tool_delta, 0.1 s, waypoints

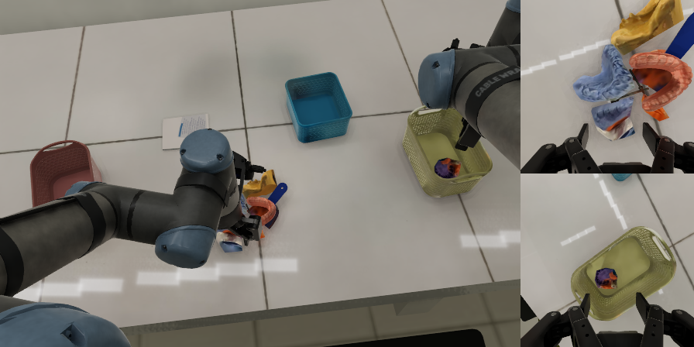R 373 708 528, 0 100 -1, 41 0 91, 68. L -100 832 370, 1 100 0, 97 -1 -23, 78. Camera 855, -3 85 53, 100 4 0

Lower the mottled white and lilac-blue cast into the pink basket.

R500499497501500500501 L499501502500500500499
